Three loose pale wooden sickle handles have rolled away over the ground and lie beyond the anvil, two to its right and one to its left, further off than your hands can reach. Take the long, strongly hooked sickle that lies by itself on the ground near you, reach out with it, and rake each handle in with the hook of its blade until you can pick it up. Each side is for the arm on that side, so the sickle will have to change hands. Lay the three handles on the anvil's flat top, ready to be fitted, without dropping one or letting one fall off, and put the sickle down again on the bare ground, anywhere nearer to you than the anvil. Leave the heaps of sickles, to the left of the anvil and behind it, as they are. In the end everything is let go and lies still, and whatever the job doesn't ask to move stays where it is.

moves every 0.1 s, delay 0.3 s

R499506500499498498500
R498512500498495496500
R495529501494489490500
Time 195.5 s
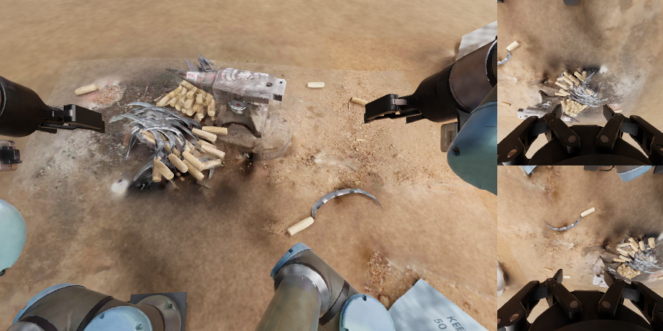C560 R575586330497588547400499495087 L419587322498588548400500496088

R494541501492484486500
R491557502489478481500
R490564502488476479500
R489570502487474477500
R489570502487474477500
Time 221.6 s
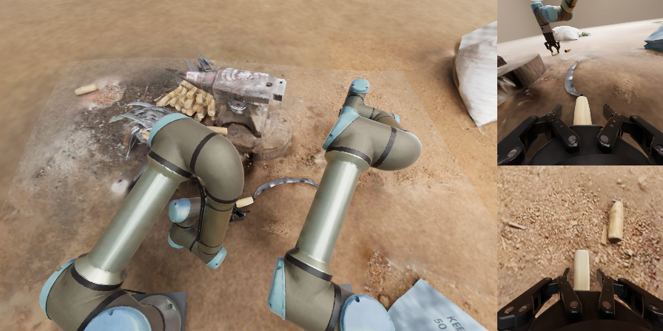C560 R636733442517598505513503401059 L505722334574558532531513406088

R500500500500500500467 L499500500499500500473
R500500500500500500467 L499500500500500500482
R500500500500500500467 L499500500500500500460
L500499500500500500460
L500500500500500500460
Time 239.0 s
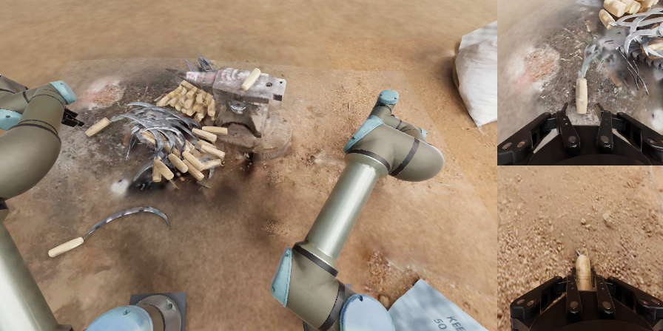C560 R672736426524597497493499400032 L315688416520593532569510428060

R498483499 L505513505500501501500
R493464500 L511531511500503501500
R489449502500498500490 L515545514500504501500
R474440503500495499490 L515549515500504501500
R463440502501492499490 L512543513500503501500
R450441502501490498490 L507530508
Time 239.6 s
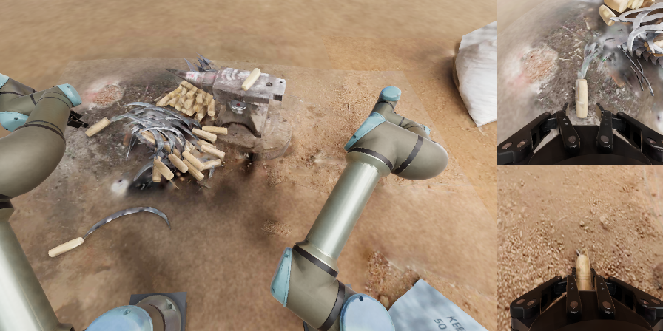C560 R670729426524597497493498400032 L318694419519593532568511427060

R448441502501489499490 L504521504
R445442503501488498490 L501508501500500500460
R446442502501488499490 L500504501500500500460
R445442501501488498490 L500501500500500500460
R446442501500488499490 L500501500500500500460
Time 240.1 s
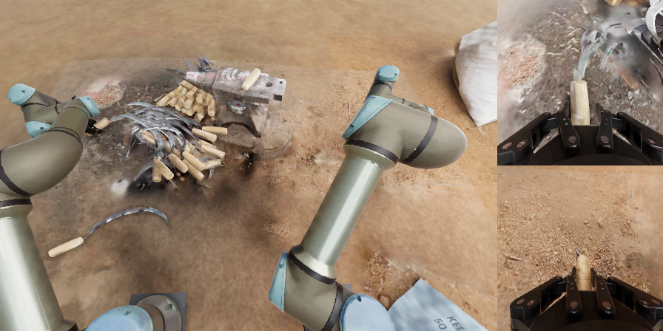C560 R651704426525597500507499400032 L322709423520593531565511425060

R445442501500488498490 L500502499500500500461
R446442501500489499490 L500501499500500500461
R445443501501489498490 L500501499500500500461
R445443501501488499490
R444443501501488499490
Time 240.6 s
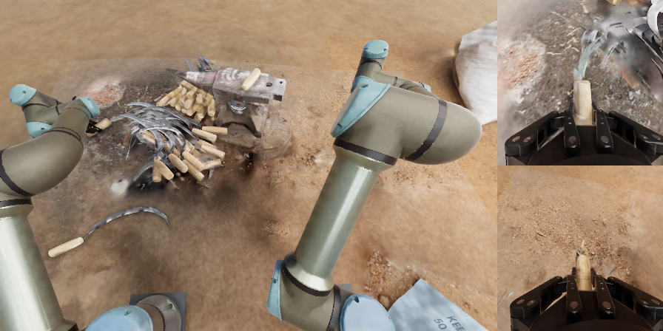C560 R626679427527596506525499403032 L322709423519593531565512425039

R446443500501488499490
R444445500501488498490
R444445501501488498490
R441452501500488498490
R440456502501487499490
